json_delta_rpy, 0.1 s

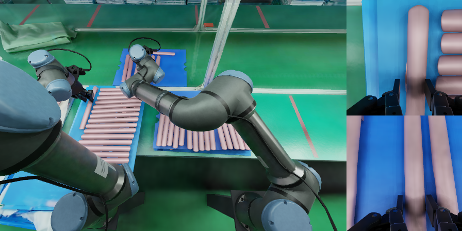R 782 197 19, 48 0 -88, -1 -100 0, 32. L 507 508 73, 9 0 -100, 0 -100 0, 34. Camera 77 9 733, 46 2 -89, 3 -100 -1

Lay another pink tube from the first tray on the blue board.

{"left": {"position": {"x": -0.8, "y": -0.4, "z": -1.4}, "grip": 0.38}}
